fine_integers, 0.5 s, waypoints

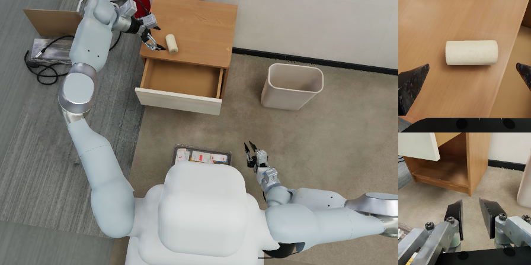R 362 -185 304, 83 37 -41, 41 -91 0, 22. L 721 222 507, 23 -61 -76, -94 -35 0, 100. Camera -5 9 1549, 30 2 -95, 10 -100 1
36185,-18524,30363,-24085,-5094,-15571,2226,72131,22158,50694,21562,-14888,8019,10041

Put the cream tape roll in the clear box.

36182,-18510,30370,-24077,-5091,-15564,2170,73215,18883,46609,21509,-14844,8079,7523
